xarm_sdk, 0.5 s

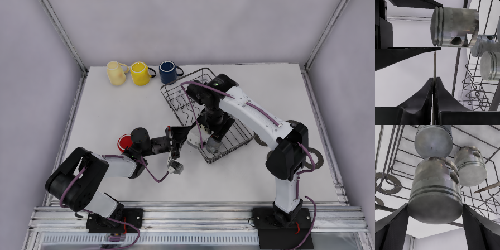R 289 -75 190, 0 0 -100, 57 82 0, 59. L 270 22 188, 21 -98 -1, -5 0 -100, 2. Camera -156 7 954, 51 3 -86, 0 -100 -3
right.set_servo_cartesian([289.2, -75.1, 189.7, 180.0, 0.3, 145.4])
right.set_gripper_position(582)
left.set_servo_cartesian([269.8, 22.2, 188.3, -90.6, -2.6, -168.0])
left.set_gripper_position(16)

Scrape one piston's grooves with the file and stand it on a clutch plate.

right.set_servo_cartesian([280.2, -70.3, 189.7, 180.0, 0.3, 141.5])
right.set_gripper_position(180)
left.set_servo_cartesian([263.5, 16.4, 184.5, -90.5, -9.0, -168.8])
left.set_gripper_position(0)
